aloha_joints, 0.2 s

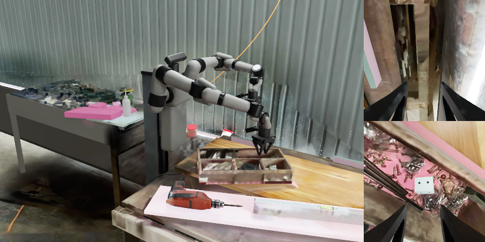R joints -81 10 -77 -32 -10 -50 -69, 595 -104 105, 0 0 -100, 45 90 0, 39. L joints -62 80 -49 -106 -38 -77 -54, 399 303 158, 5 0 -100, 8 100 1, 39. Torso joints 560. Base. Camera 1028 -1626 827, -47 81 -34, 86 50 0
[-1.086, 1.397, -0.863, -1.859, -0.663, -1.339, -0.946, 0.43, -1.419, 0.170, -1.335, -0.553, -0.180, -0.868, -1.212, 0.43, 0.560, 0.000, 0.000, 0.000]

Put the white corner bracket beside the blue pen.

[-1.086, 1.397, -0.863, -1.859, -0.663, -1.339, -0.946, 0.45, -1.378, 0.167, -1.346, -0.553, -0.230, -0.852, -1.160, 0.44, 0.560, 0.000, 0.000, 0.000]
